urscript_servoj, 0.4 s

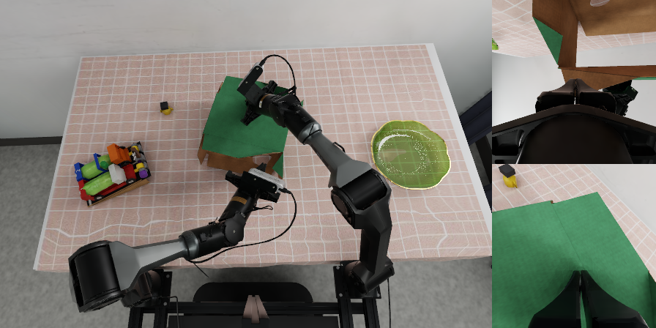R joints 29 118 -101 1 32 -27, 502 -14 157, 59 35 -73, 72 -63 28, 0. L joints -67 91 -48 -76 -38 53, 274 -41 177, 81 -44 -39, 48 88 1, 0. Camera -6 1 915, 37 0 -93, -4 -100 -2
servoj([0.5118, 2.0586, -1.7677, 0.0206, 0.5626, -0.4689]) # right
rq_move(255) # right
servoj([-1.1704, 1.5883, -0.8451, -1.3216, -0.6566, 0.9336]) # left
rq_move(255) # left

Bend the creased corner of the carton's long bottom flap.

servoj([0.5074, 2.0679, -1.7634, 0.0122, 0.5926, -0.4612]) # right
servoj([-1.0171, 1.6715, -0.9665, -1.2134, -0.5163, 0.9173]) # left
